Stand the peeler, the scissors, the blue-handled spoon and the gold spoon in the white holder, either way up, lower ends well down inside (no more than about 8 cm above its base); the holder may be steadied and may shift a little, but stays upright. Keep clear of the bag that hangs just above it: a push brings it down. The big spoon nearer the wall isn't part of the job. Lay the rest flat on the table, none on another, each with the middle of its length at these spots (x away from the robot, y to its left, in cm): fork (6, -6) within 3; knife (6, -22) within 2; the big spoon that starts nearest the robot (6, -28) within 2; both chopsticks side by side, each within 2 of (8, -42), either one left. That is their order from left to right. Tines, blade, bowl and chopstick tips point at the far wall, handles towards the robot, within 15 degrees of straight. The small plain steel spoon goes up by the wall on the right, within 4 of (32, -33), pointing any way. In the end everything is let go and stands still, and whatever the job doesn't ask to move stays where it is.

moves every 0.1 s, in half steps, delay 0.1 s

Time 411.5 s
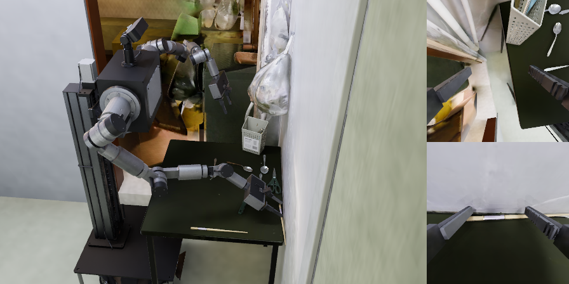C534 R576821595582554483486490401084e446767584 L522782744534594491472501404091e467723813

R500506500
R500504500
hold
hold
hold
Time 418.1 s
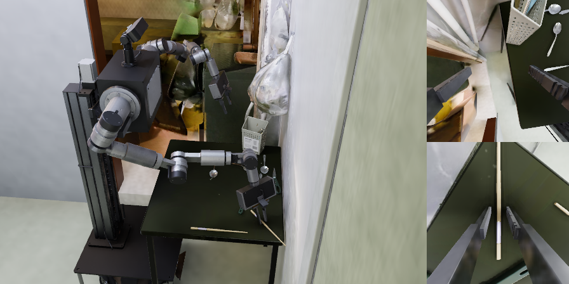C534 R554826580522595478415508448025e468748585 L522782744534594491472501404091e467723813

R502500500500500500475
R500500500500500500475
R500500500500500500486
hold
hold
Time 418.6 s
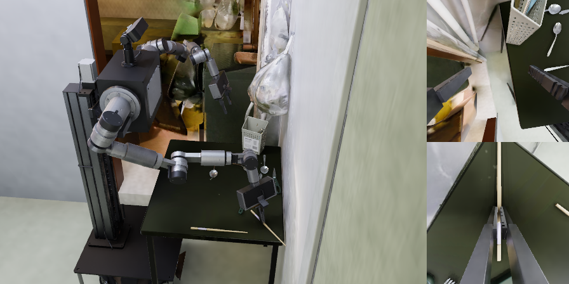C534 R554826580522595477415508448005e467748585 L522782744534594491472501404091e467723813

hold
R492482501
R484464502
R474466505
R464474506
R478486504
R494498503
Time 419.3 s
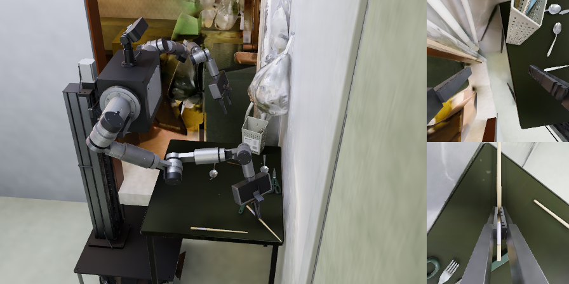C534 R548819580522595477414508449005e462752588 L522782744534594491472501404091e467723813

hold
hold
R486498500500490500496
R472494497498482500496
R445498494500472500496
R425500492502460502496
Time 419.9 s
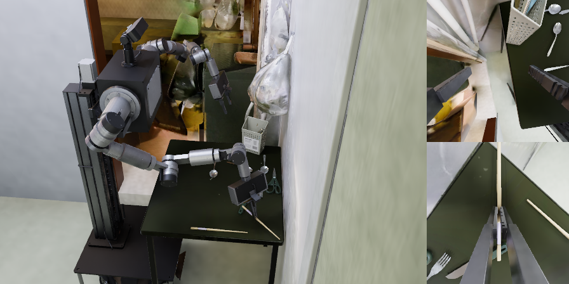C534 R542817579526594480423508437005e453758589 L522782744534594491472501404091e467723813

R403504493500452504496
R392502492500444502496
R384504493502442502496
R382506491502442502496
R396508491500450500496
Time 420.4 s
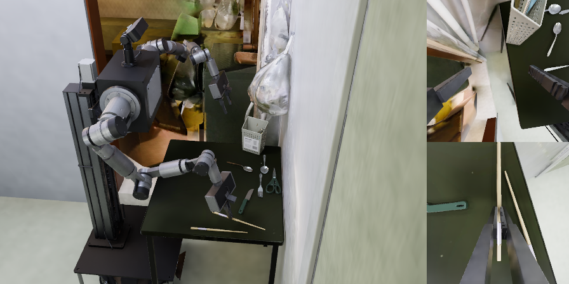C534 R514817577531595497467507406005e428772586 L522782744534594491472501404091e467723813

R411512492500458500496
R441526494500474500496
R469540495500488500496
R488534497
R496526498
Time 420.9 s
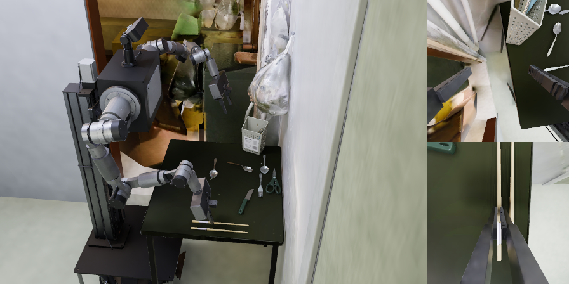C534 R500824576531595503489507401005e412777580 L522782744534594491472501404091e467723813

R500514500500500500514
R500504500500500500511
hold
hold
hold
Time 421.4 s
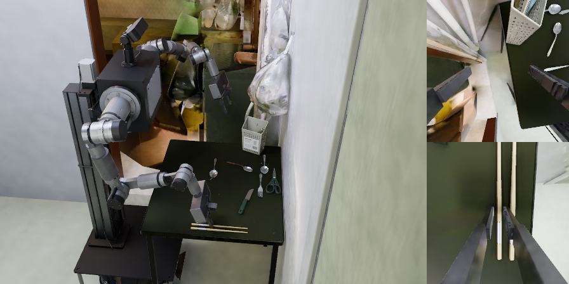C534 R500826576532595503489507401016e412777579 L522782744534594491472501404091e467723813

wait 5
R500482500
R500466498
R518466514496484504505
R536470532491466509505
R554474550489450509509
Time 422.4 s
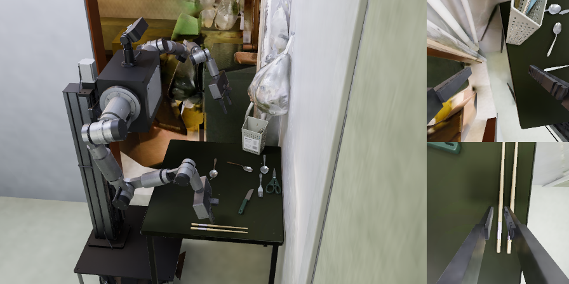C534 R504819579528596504502503400020e422775578 L522782744534594491472501404091e467723813

R565480563487436511507
R572482566485430514509
R574482566485428514506
R574482566489428513500
R572480566489428513500
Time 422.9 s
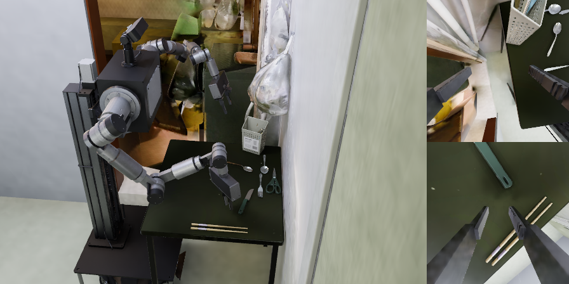C534 R522815597511599505564496424033e450765578 L522782744534594491472501404091e467723813

R565482557491434511500
R560482550493442511500
R544486537495458509500
R531488527496472504500
R515494512498486502500
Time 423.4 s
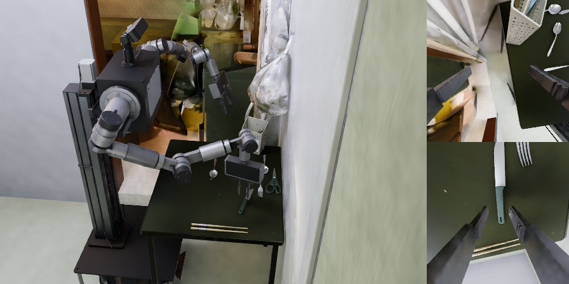C534 R535812609500600501593500463033e470747581 L522782744534594491472501404091e467723813

R504496504
hold
hold
R500520500
R498540500
R498558500498498500500
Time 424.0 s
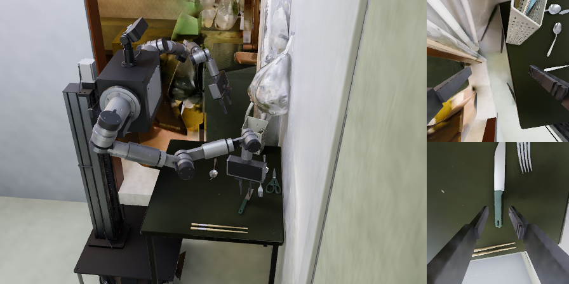C534 R536815610501600501593500464033e472745582 L522782744534594491472501404091e467723813

R498568500
R498550500
R500530500
R500514500
hold
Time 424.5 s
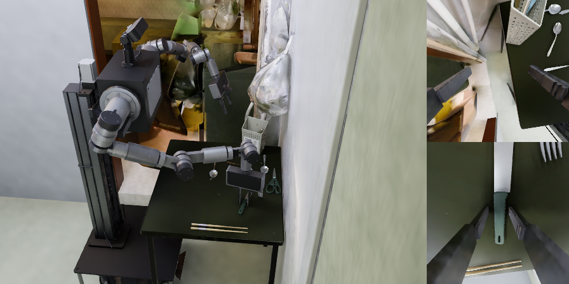C534 R535827609500600500594500465033e471746582 L522782744534594491472501404091e467723813

R500500500500500500467
R500500500500500500467
R500500502500500500478
R500500500500500500481
R500500500500500500481
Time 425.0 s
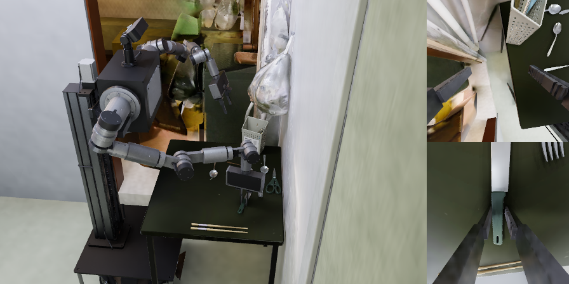C534 R536827610501600500594500465020e471746582 L522782744534594491472501404091e467723813

R498500500500500500481
R496480502
R494462505
R491460507
R485462510
R491480507
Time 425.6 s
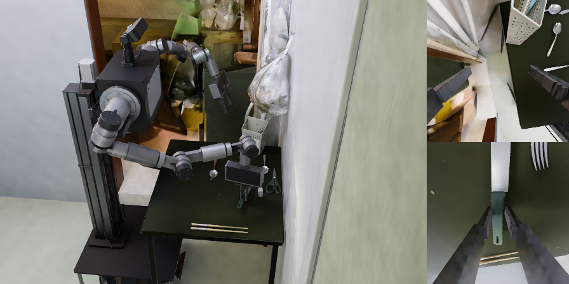C534 R534819611501600501594499465020e470747583 L522782744534594491472501404091e467723813

R498496502
hold
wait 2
R490500503500510500490
R483500506500520500490
R469500511500536500490
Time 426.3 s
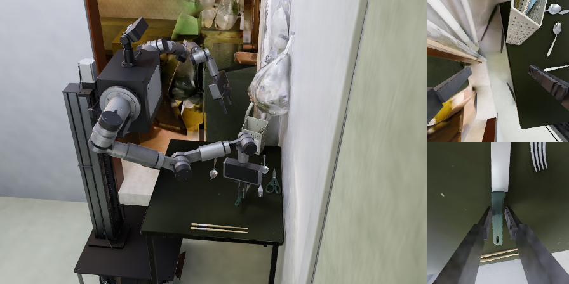C534 R532818612501600500591499458020e467749584 L522782744534594491472501404091e467723813

R459500515500548500490
R450502520500556502490
R442502523500566502490
R440502523500568500490
R440502523500568500490
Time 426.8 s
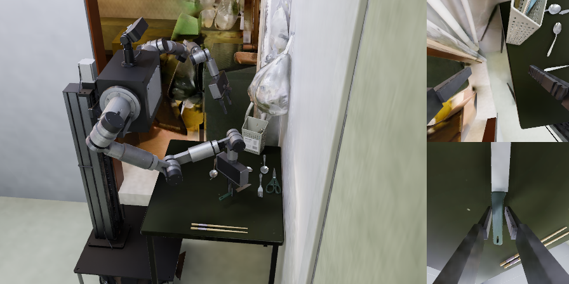C534 R518818617501600500552500414020e456757590 L522782744534594491472501404091e467723813

R438502523500566502490
R440504523500566502490
R448508520500558500490
R456510517500546500490
R471526511500528500490
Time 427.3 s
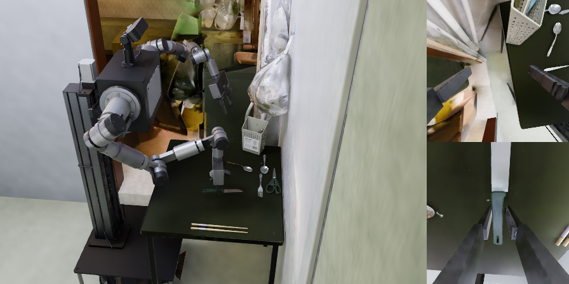C534 R504819622500600500495500400020e443762597 L522782744534594491472501404091e467723813

R485542506500514500490
R492536501500506500490
R498524500
R500512500500500500515
R500502498500502500515
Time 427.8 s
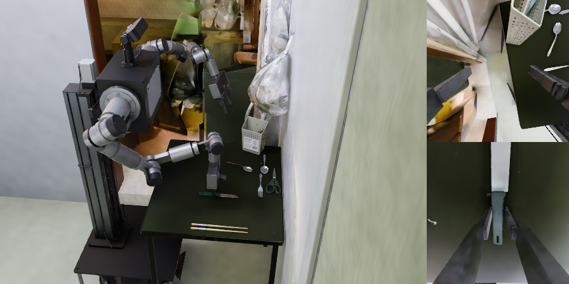C534 R502827623500600500489500401024e438763599 L522782744534594491472501404091e467723813

R500500498500502500510
hold
hold
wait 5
R500480500
R500460502
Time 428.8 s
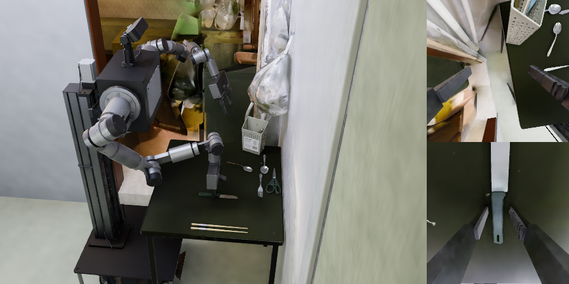C534 R502825623500600500488500401034e439763599 L522782744534594491472501404091e467723813

R504456516502486500500
R504456532504474500500
R506470554508456495500
R508482572511440493500
R507488582513432492493e524492495
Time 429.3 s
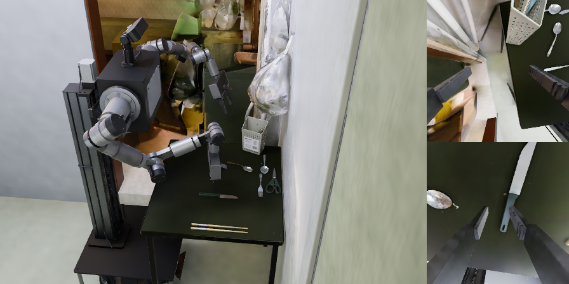C534 R503816634502600506521506402034e443760601 L522782744534594491472501404091e467723813

R508490586515426492493e529490493
R508490586515426492495
R506488588515428490500
R502488588517428488500
R502488588517428488500
